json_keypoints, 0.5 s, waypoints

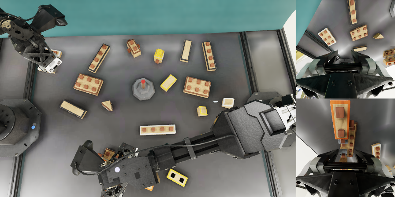R -152 62 54, 0 -3 -100, 92 -39 1, 60. L 182 297 146, 2 -1 -100, -65 -76 -1, 50. Camera -120 -7 704, 29 -2 -96, -3 -100 1
{"right": {"points": [-152.1, 65.6, 174.3, -189.0, 77.0, 53.9, -115.3, 46.1, 54.9]}, "left": {"points": [179.8, 297.5, 265.8, 159.5, 270.5, 145.5, 205.1, 323.3, 146.2]}}

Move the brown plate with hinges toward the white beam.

{"right": {"points": [-151.9, 67.0, 175.5, -189.0, 80.9, 55.3, -114.8, 49.4, 55.7]}, "left": {"points": [179.7, 297.5, 266.1, 159.4, 270.5, 145.7, 205.2, 323.5, 146.5]}}
